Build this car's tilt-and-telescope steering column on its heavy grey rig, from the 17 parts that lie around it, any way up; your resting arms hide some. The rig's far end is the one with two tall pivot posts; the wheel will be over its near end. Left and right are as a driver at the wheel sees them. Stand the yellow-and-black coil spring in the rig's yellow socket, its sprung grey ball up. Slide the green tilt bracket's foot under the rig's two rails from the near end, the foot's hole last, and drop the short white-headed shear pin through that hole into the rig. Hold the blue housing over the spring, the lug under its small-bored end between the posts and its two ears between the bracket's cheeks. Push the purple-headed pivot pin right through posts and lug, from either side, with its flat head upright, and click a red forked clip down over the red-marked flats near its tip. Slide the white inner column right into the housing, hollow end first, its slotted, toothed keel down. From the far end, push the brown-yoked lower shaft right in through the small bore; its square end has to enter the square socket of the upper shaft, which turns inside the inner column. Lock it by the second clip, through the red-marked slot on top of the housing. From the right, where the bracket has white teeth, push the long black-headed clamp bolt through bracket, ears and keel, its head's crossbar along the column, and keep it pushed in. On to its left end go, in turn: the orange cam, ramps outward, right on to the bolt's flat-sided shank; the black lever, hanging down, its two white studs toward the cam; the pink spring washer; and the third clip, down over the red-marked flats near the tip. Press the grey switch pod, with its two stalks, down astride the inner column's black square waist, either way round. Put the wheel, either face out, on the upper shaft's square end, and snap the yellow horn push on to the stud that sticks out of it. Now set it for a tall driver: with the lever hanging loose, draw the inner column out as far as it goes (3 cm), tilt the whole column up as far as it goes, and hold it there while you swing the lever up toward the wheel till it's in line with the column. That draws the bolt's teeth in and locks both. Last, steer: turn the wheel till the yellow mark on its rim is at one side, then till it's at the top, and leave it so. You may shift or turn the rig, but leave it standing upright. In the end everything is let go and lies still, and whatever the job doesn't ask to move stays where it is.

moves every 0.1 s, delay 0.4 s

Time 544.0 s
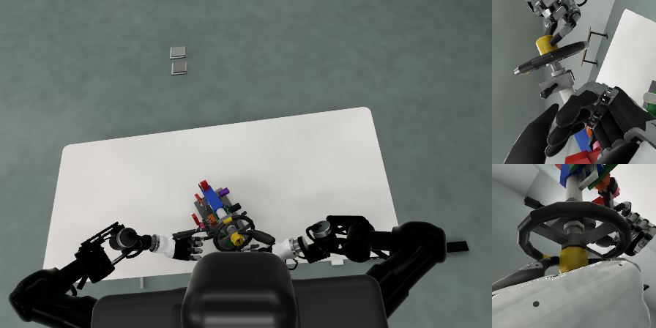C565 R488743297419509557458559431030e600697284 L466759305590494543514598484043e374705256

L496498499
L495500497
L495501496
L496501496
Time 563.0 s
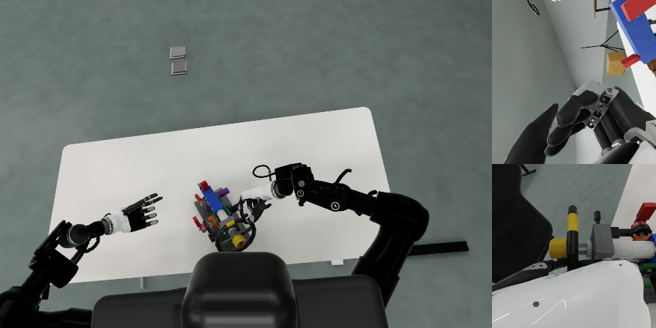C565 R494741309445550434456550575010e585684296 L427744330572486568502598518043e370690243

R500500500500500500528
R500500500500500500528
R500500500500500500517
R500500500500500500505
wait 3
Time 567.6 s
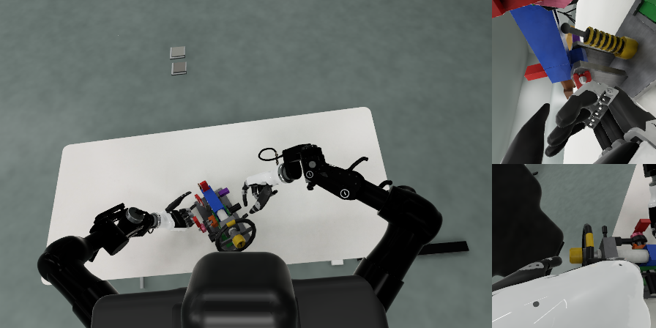C565 R497724314444550434456550574029e585672293 L447786342553519583511595472070e385705276

L504500503
L503500502
L504500502
L504500502
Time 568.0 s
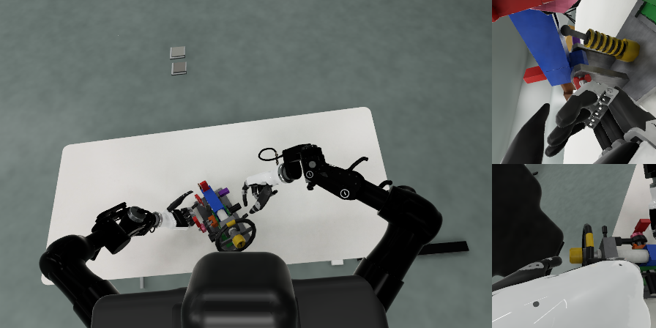C565 R497724314444550434456550574029e585672293 L448786343553519583511595472070e386705277

L504500503
L504500503
L504499503
L503499502
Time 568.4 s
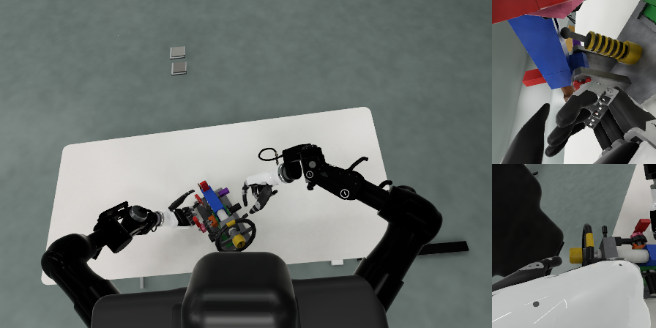C565 R497724314444550434456550574029e585672293 L450786344553519583511595472070e386705278

L501499503
L500498503
L499497503
L499497503
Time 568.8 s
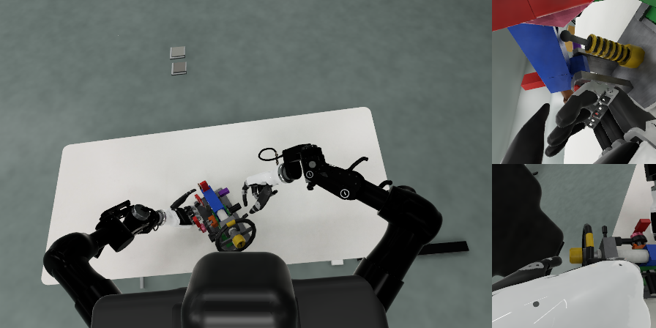C565 R497724314444550434456550574029e585672293 L451786344553519583511595472070e387705279

L499498502
L499498502501501500500
L499497502501502499500
L498497503502502499500
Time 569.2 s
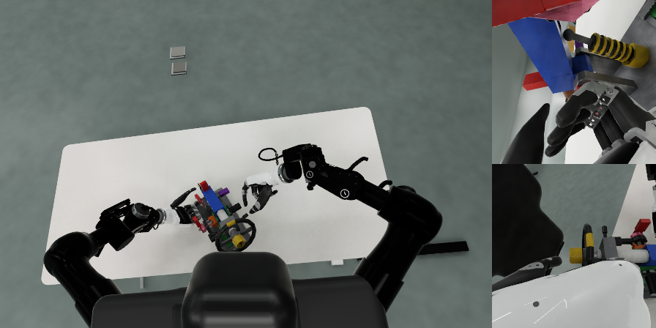C565 R497724314444550434456550574029e585672293 L450785346553519583510595472070e387705279

L498497503
L498497502501501500500
L498497501501502500500
L497497502502502500500
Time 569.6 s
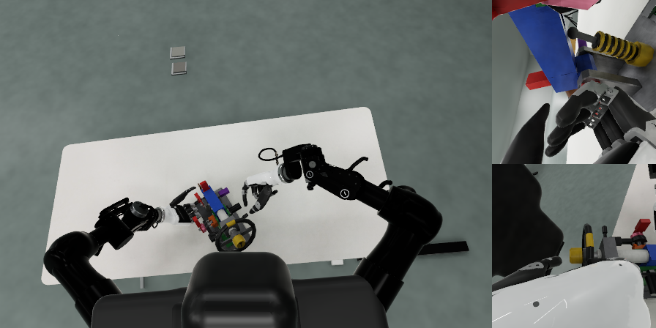C565 R497724314444550434456550574029e585672293 L450784347555517582511596473070e387705279

L497496502
L497496502501501500500
L498496501502502500500
L498496501
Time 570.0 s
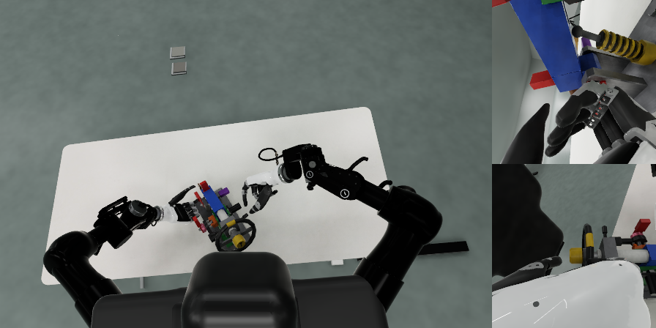C565 R497724314444550434456550574030e585672293 L450783347557515581510596475071e387705279

L498496502501502499500
L498496502
L498497501502501500500
L499496500502502500500
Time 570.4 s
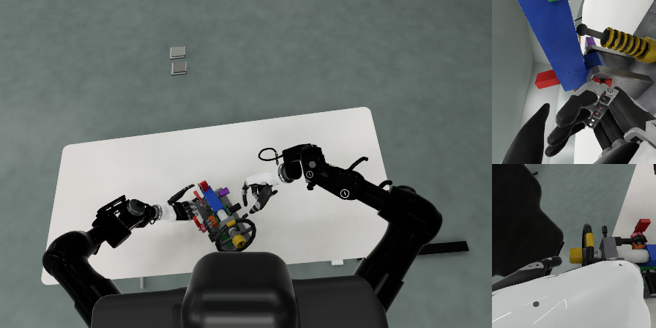C565 R497724314444550434456550574030e585672293 L449782348558514580510597477071e387704279

L498496501
L498497501
L498497501502501500500
L499497500
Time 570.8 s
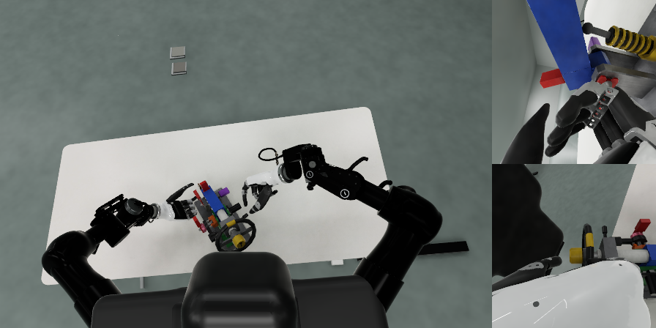C565 R497724314444550434456550574030e585672293 L449780348560511579510597478071e387704279

L499497500501502499500e501494502
L498496500502502499500e502494503
L501494502
L501496501
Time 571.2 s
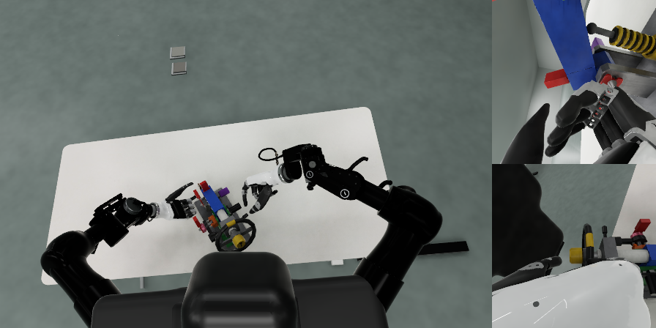C565 R497724314444550434456550574030e585672293 L449779348561510578510597480071e387703279

L500496500501501500500
L499496500501502500500
L499496499501502500500
L499497500
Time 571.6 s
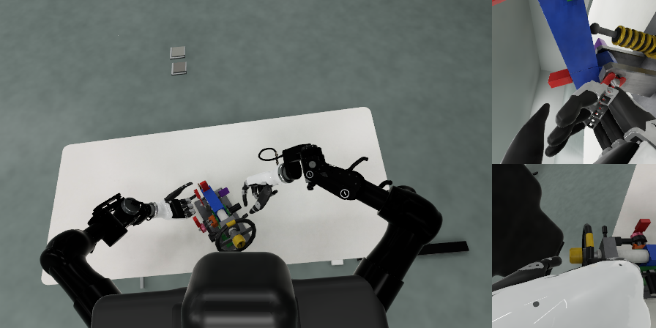C565 R497724314444550434456550574030e585672293 L449778348563508577511598481071e387701279

L499497500501501500500
L499497499502502500500
L499496499
L499496499501501499500
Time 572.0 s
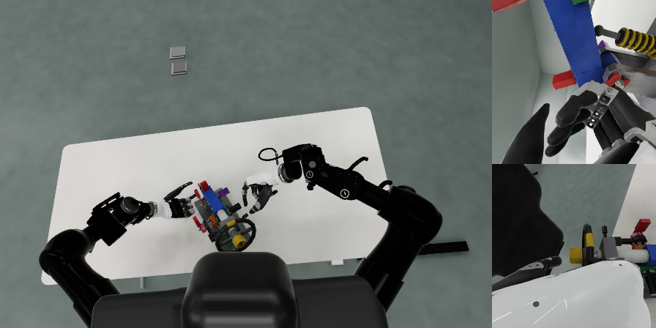C565 R497724314444550434456550574030e585672293 L449776348564507576510598482071e387701279

L500497499
L499498499501501500500
L499497498501502500500e502494502
L500496498e502493502
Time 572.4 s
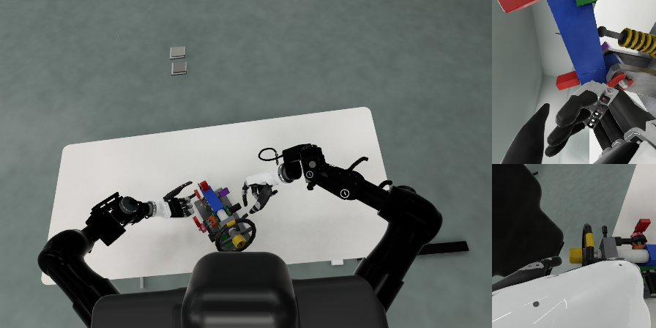C565 R497724314444550434456550574030e585672293 L449775348566505575510598484071e387700279

L502493501502502500500
L502496500
L501497499501501499500
L501496498502502499500
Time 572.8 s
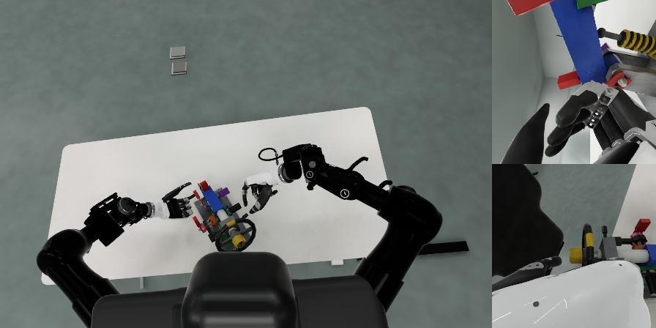C565 R497724314444550434456550574030e585672293 L448774347567505574510598485071e387699279

L500497497
L500497497501502500500
L500497498
L500497499
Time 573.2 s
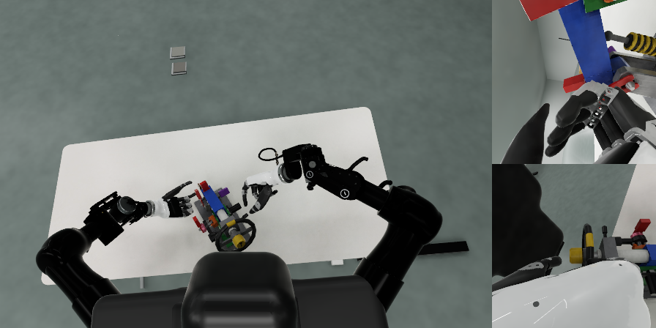C565 R497724314444550434456550574030e585672293 L449772347568502573511599487071e387698279

L500497498501501500500
L500497497502502500500
L500497497e502494502
L499498498e503494503
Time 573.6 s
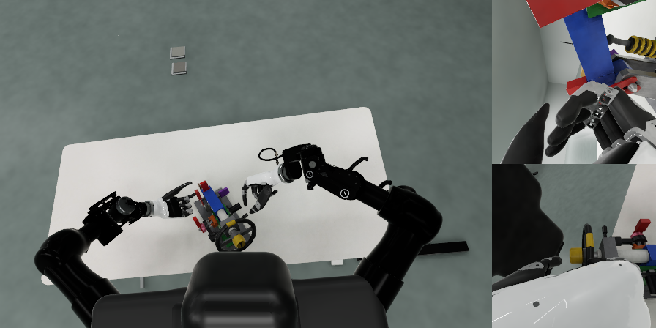C565 R497724314444550434456550574030e585672293 L449771347570501572511599488071e386697279

L503494501502502499500
L503496499502502499500
L502498497
L501498496501502500500
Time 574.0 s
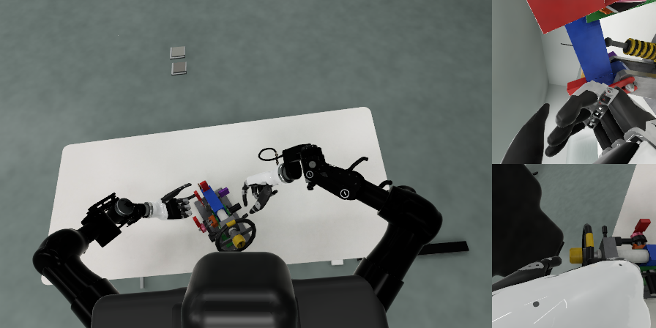C565 R497724314444550434456550574030e585672293 L449770345571500571510599489071e386696279

L500498498
L500498498501501500500
L500498497501501500500
L500498497501501499500
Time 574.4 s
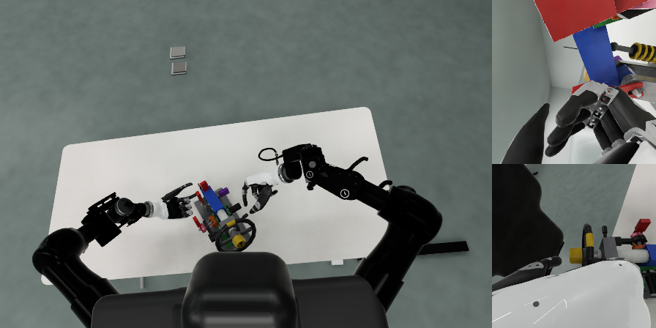C565 R497724314444550434456550574030e585672293 L450769345572498569511599491071e386696279

L500498497502502499500
L500499497e502496502
L500499497e502495503
L504495499502502500500
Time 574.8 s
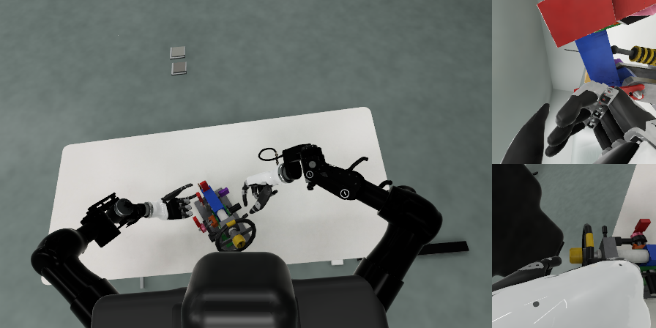C565 R497724314444550434456550574030e585672293 L451768344574497567511599492071e386695278

L503497498
L502499497501502500500
L501499497
L501499497501501499500
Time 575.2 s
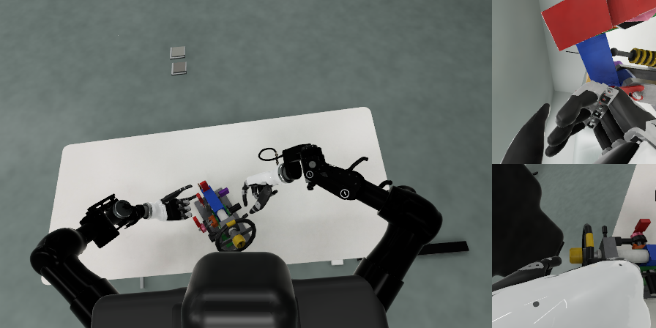C565 R497724314444550434456550574030e585672293 L451767343575495566511599494071e386694279

L501498496502501499500
L501499496501501500500
L500500496501502500500
L500500497
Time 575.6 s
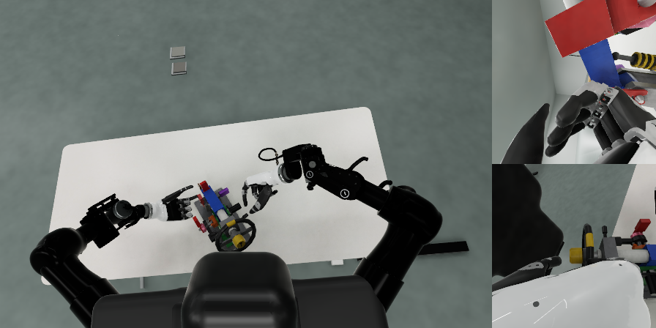C565 R497724314444550434456550574030e585672293 L452766342576494564512599495071e386694278

hold
Le502496502
Le502497502
L502497501
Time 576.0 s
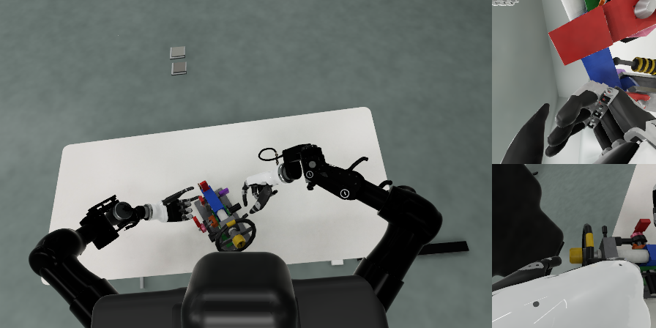C565 R497724314444550434456550574030e585672293 L452766341578492563512599497071e386693278

hold
L499501499
L500501499
hold
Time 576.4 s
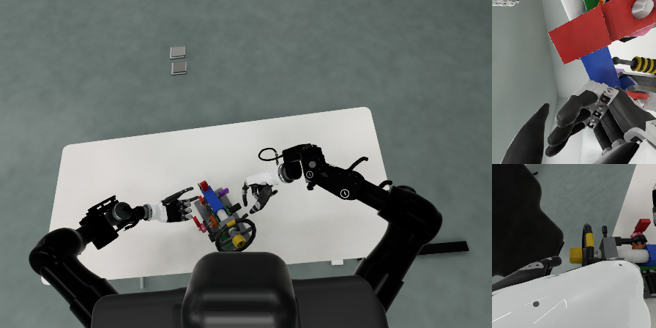C565 R497724314444550434456550574030e585672293 L452766341578492563512599497071e386693278

hold
hold
L501497500504503504500
L502495499507507508500
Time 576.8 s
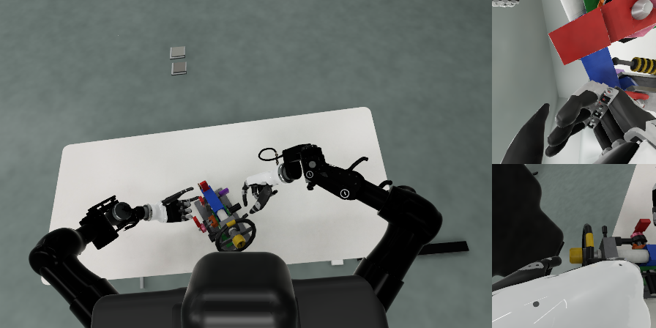C565 R497724314444550434456550574030e585672293 L452766340578493563512599497071e386692279

L502492500508508509500
L502492500509507509500
L502492499510508510500
L502492498510509510500
L503491499510508510500
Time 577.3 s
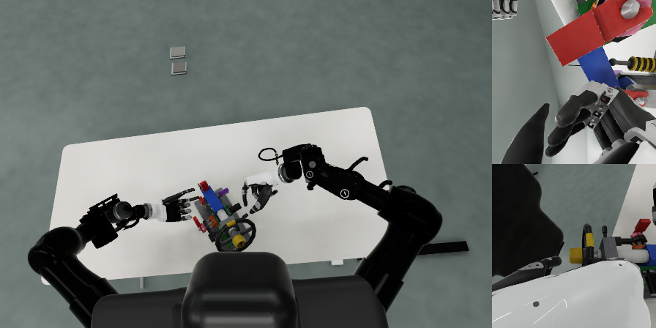C565 R497724314444550434456550574030e585672293 L453765340583495555503600504071e387690279

L503492498510508510500
L503494498508507508500
L503496498506505506500
L503498497505504505500
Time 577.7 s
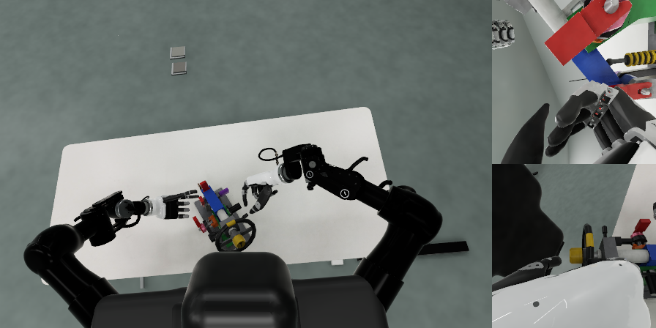C565 R497724314444550434456550574030e585672293 L454763338589500545491598517071e388686279

L502498498504503504500
L502499498503503503500
L502499498503503504500
L502500498504503504500
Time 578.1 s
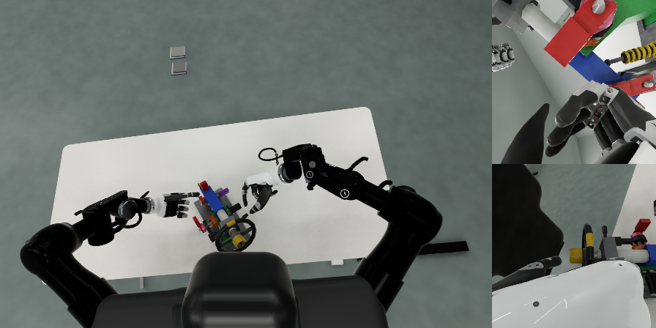C565 R497724314444550434456550574030e585672293 L455761337593506536483594529071e388682278

L503499498504503504500
L502500498503503503500
L503499498503502502500
L502501497502502502500
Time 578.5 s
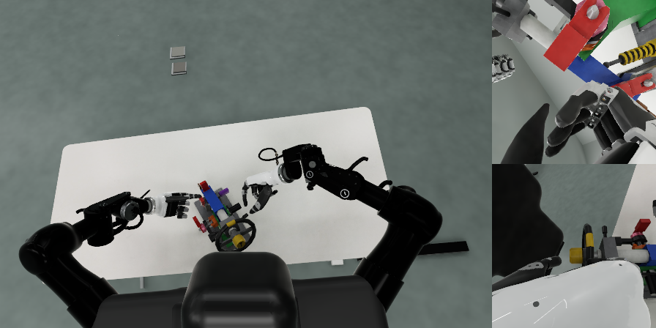C565 R497724314444550434456550574030e585672293 L456761336594509532479591535071e389680278

L502501497502502503500
L502501498502502503500
L502500497502502502500
L501501498502501502500
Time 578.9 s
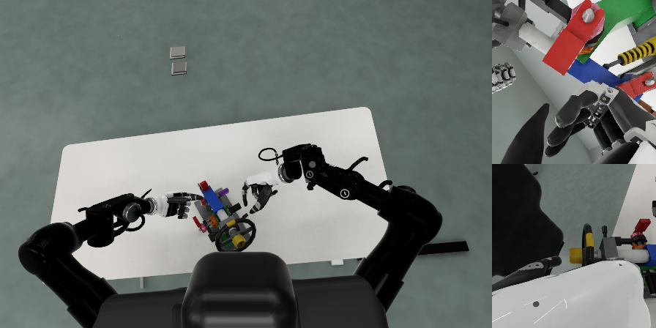C565 R497724314444550434456550574030e585672293 L457761334595512529477589539071e389679278

hold
hold
hold
hold
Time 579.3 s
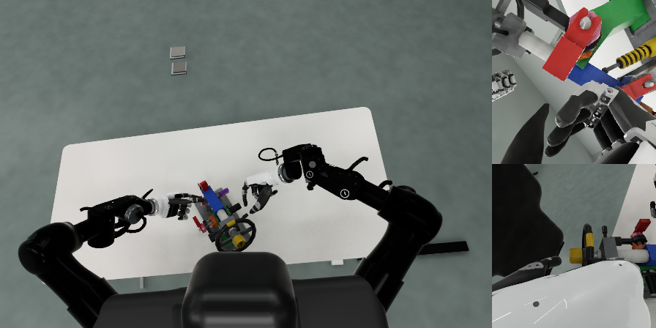C565 R497724314444550434456550574030e585672293 L458761333595514527475587542071e390678278

hold
L500501500
L500502500
L500503499
L500504499
L500504500
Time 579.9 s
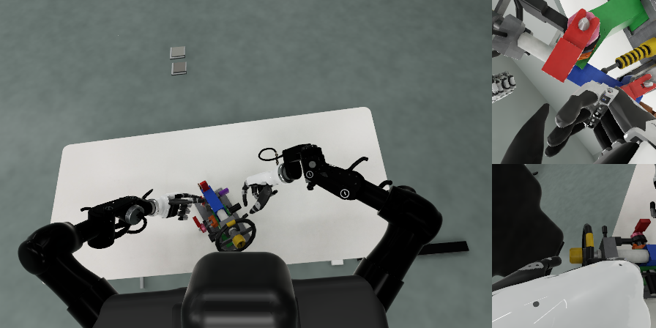C565 R497724314444550434456550574030e585672293 L458761333595514528475587542071e390678278

L500503500
L500503500
L500503499
L500503499
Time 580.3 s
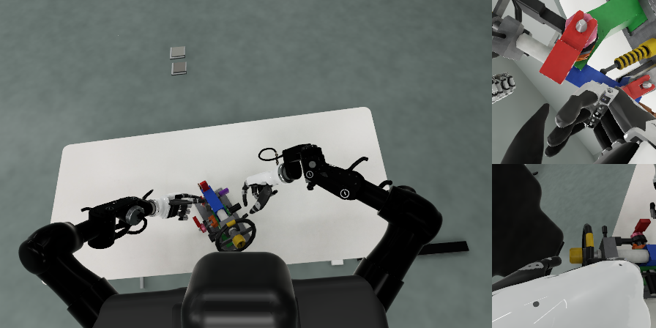C565 R497724314444550434456550574030e585672293 L458762333595514528475587542071e390679279

L500503500
L500504499
L500504499
L500500500
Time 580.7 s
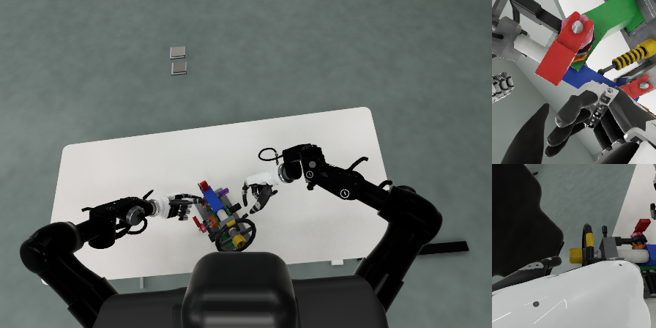C565 R497724314444550434456550574030e585672293 L458763333595514528475587542071e390679279

L500500500500500500500
hold
hold
hold
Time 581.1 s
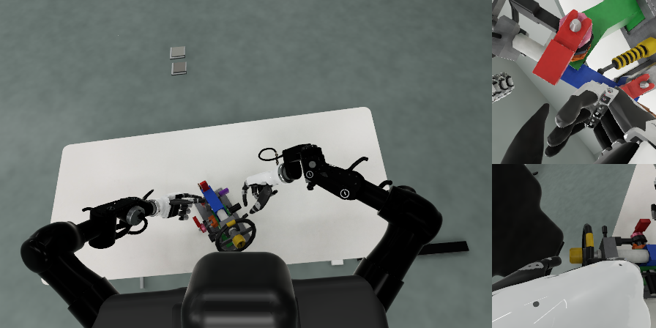C565 R497724314444550434456550574030e585672293 L458763334595514528475587543071e390679279

hold
L499497499
L498493499
L493491498
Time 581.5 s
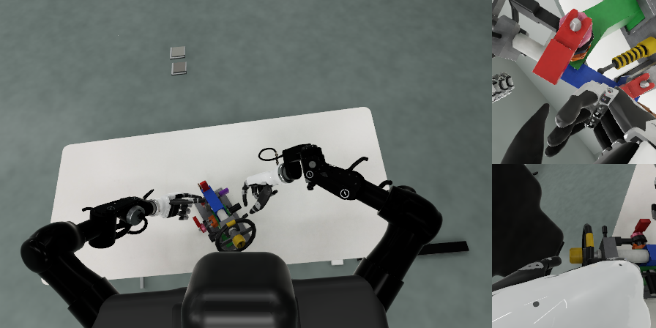C565 R497724314444550434456550574030e585672293 L458763334595514528475587543071e390679279

L489491497
L487491497
L487493497
L486495496
L486496495
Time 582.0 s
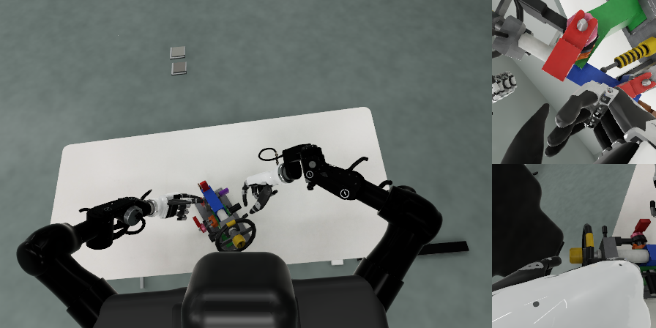C565 R497724314444550434456550574030e585672293 L456761333595514528475587542071e388678277

L486495496
L486495496
L490496497
L490497497
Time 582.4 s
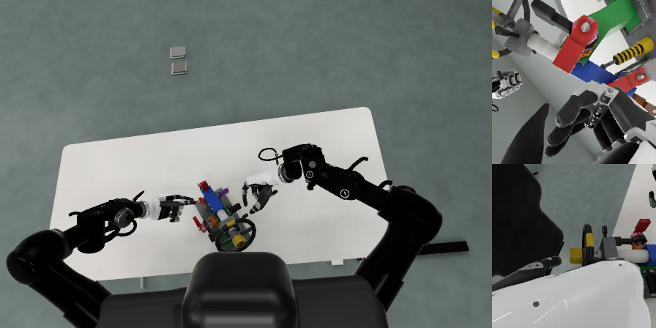C565 R497724314444550434456550574030e585672293 L450759331595514528475587543071e385677273

L489498496
L488498497
L489497497
L490497498
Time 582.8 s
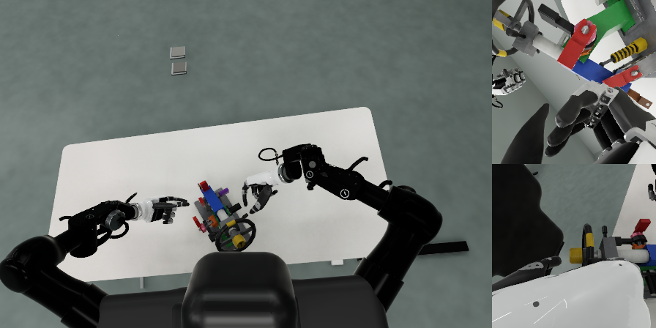C565 R497724314444550434456550574030e585672293 L446758329595514528475587543071e383676269

L491498498
L492498498
L493498498
L494498499
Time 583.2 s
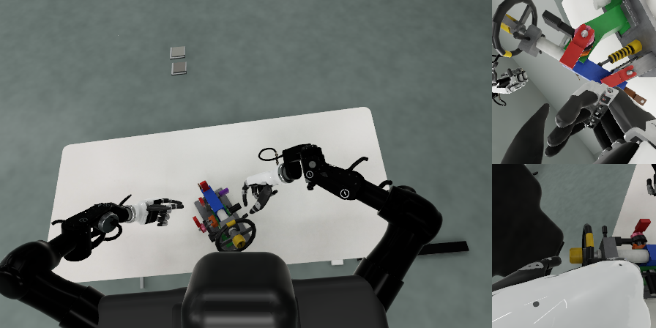C565 R497724314444550434456550574030e585672293 L442757327595514528475587543071e381676266

L495499499
L495499499
L495499499
L495499499
